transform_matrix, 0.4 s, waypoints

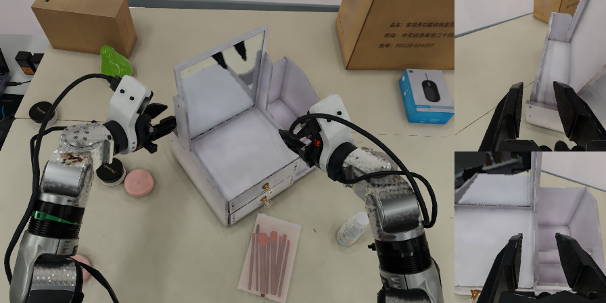R 420 -77 156, 73 57 -38, 62 -79 0, 36. L 434 134 156, 71 -58 -41, -63 -78 1, 32. Camera 64 12 668, 51 3 -86, 6 -100 0
right matrix: 0.300 0.619 0.726 0.420 0.239 -0.785 0.571 -0.077 0.923 0.002 -0.384 0.156; gripper: 0.036
left matrix: 0.327 -0.626 0.708 0.434 -0.248 -0.779 -0.576 0.134 0.912 0.013 -0.410 0.156; gripper: 0.032

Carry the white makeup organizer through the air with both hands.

right matrix: 0.301 0.617 0.727 0.434 0.237 -0.787 0.570 -0.065 0.924 0.001 -0.383 0.129
left matrix: 0.326 -0.624 0.710 0.450 -0.246 -0.781 -0.574 0.124 0.913 0.013 -0.409 0.130
